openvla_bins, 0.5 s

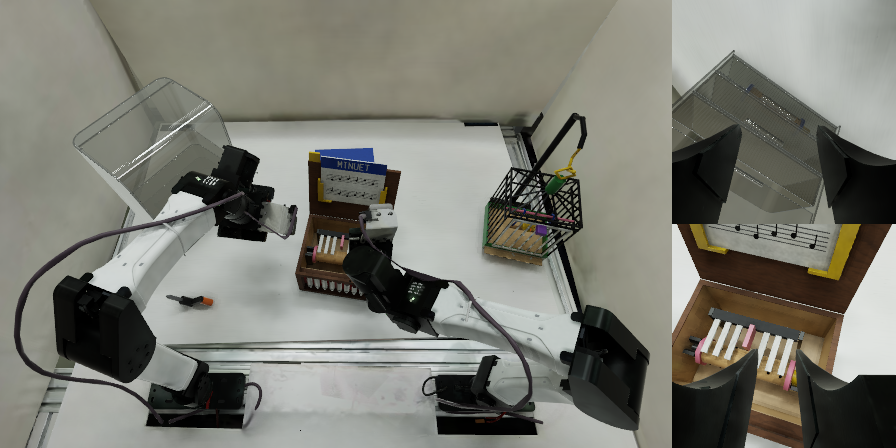R 59 37 785, -12 -63 77, 99 -8 8, 31. L -217 -23 836, 8 12 99, -14 98 -11, 64. Camera 882, -1 -50 -87

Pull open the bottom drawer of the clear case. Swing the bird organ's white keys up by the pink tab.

97 159 160 119 153 147 89 108 120 143 115 105 162 215
